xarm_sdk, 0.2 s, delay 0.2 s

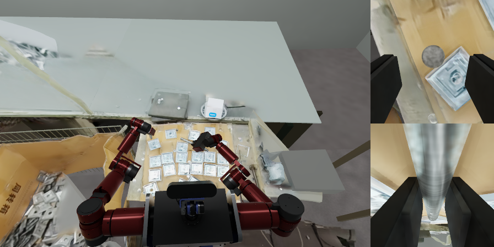R 576 -64 28, 31 53 -79, -86 50 0, 18. L 636 280 119, 31 -13 -94, -37 -93 1, 52. Camera -118 22 1305, 57 -2 -82, -4 -100 -1
right.set_servo_cartesian([576.4, -63.7, 28.1, 179.8, 37.9, -120.4])
right.set_gripper_position(195)
left.set_servo_cartesian([636.2, 280.3, 119.4, 179.3, -19.5, -21.5])
left.set_gripper_position(567)

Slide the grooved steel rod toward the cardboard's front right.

right.set_servo_cartesian([576.2, -63.6, 28.1, 179.8, 37.9, -120.3])
right.set_gripper_position(0)
left.set_servo_cartesian([650.7, 280.2, 122.3, 179.9, -20.5, -20.2])
left.set_gripper_position(571)
